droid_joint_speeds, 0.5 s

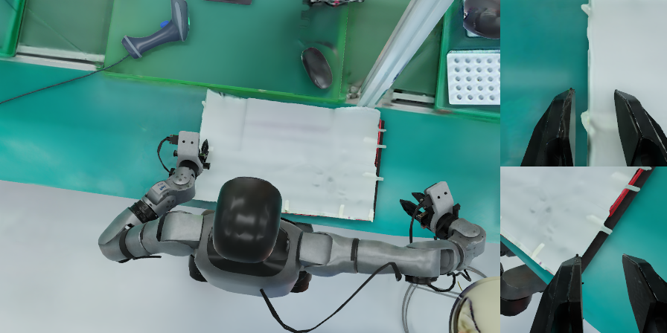R joints 1 -108 68 20 107 -35 75, 155 -340 126, 46 60 -65, 60 -75 -28, 29. L joints 11 54 -19 -37 -65 22 43, 234 166 19, 76 -5 -65, 2 -100 10, 29. Camera -43 -5 1529, 15 2 -99, 15 -99 0

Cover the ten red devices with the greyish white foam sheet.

[0.00, 0.00, 0.00, -0.01, 0.00, -0.01, -0.02, 0.50, 0.01, 0.15, 0.16, -0.20, -0.26, 0.08, 0.14, 0.63]
